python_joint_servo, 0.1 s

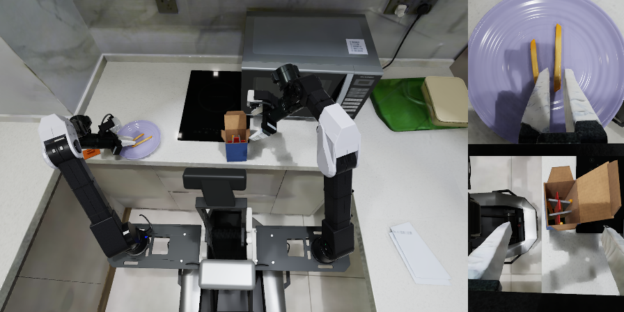R joints 22 122 -117 64 37 -56, 343 -70 235, 4 66 -75, 100 -6 1, 97. L joints 29 137 -79 28 -49 80, 387 424 45, 44 -60 -67, -81 -59 0, 16. Camera -147 -36 888, 49 3 -87, 4 -100 -2
right.servo_j([0.392, 2.132, -2.050, 1.122, 0.646, -0.984])
right.gripper.move(0.097)
left.servo_j([0.514, 2.394, -1.385, 0.487, -0.862, 1.389])
left.gripper.move(0.016)

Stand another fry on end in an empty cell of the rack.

right.gripper.move(0.098)
left.servo_j([0.504, 2.414, -1.362, 0.440, -0.862, 1.384])
